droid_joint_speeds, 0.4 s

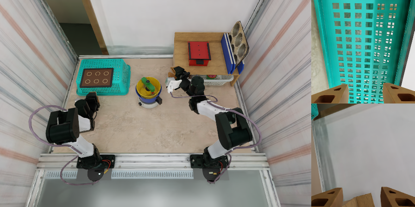R joints 19 89 43 48 -20 -70, 421 -104 249, 78 62 3, 18 -27 95, 33. L joints 12 93 16 60 12 -88, 375 350 78, 95 0 -30, 30 3 95, 30. Camera -168 -28 960, 48 1 -88, 0 -100 -1

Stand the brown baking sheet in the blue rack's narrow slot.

[0.00, 0.00, 0.00, 0.00, 0.00, 0.01, 0.66, 0.00, 0.02, 0.01, 0.11, -0.01, 0.00, 0.69]
